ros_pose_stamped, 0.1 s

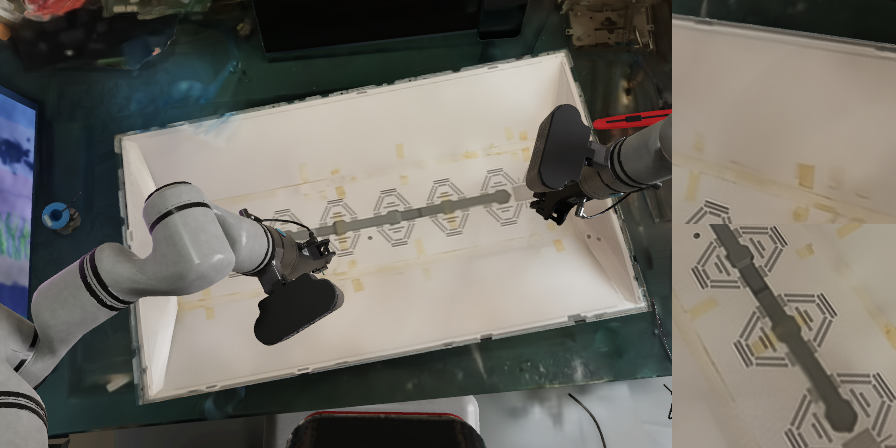R 379 -242 67, 7 20 -98, 94 -34 0, 9. L 282 79 83, 7 -28 -96, -40 87 -29, 3. Camera 152 14 867, 24 5 -97, 0 -100 -5
right_pose: {position: {x: 0.3786, y: -0.2423, z: 0.0671}, orientation: {x: -0.813, y: -0.573, z: -0.087, w: 0.060}}
right_gripper: {position: 0.0090}
left_pose: {position: {x: 0.2822, y: 0.0791, z: 0.0834}, orientation: {x: -0.208, y: 0.967, z: -0.146, w: 0.006}}
left_gripper: {position: 0.0032}

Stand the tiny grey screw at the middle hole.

right_pose: {position: {x: 0.3785, y: -0.2424, z: 0.0669}, orientation: {x: -0.813, y: -0.573, z: -0.088, w: 0.060}}
right_gripper: {position: 0.0082}
left_pose: {position: {x: 0.2817, y: 0.0729, z: 0.0812}, orientation: {x: -0.278, y: 0.943, z: -0.183, w: -0.013}}
left_gripper: {position: 0.0005}
